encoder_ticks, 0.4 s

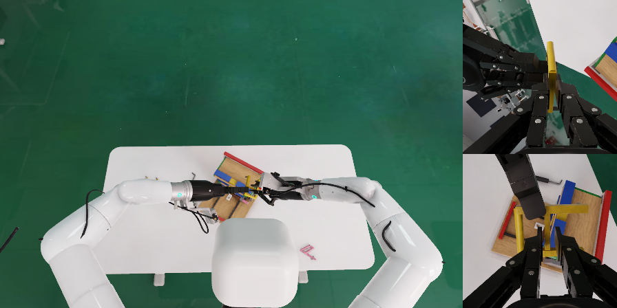R joints -55 47 76 65 -42 -55 11, 522 -73 300, 27 65 -71, 96 -19 19, 15. L joints 64 -50 -79 -72 -148 -41 -81, 509 -40 317, 27 -81 -52, 27 58 -77, 8. Camera 75 8 1393, 47 1 -88, 4 -100 1
1417,2580,2915,2784,1573,1427,2168,15,2780,1485,1155,1228,365,1587,1128,8

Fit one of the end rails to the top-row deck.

1438,2560,2916,2789,1575,1402,2168,15,2780,1485,1155,1230,365,1586,1128,0
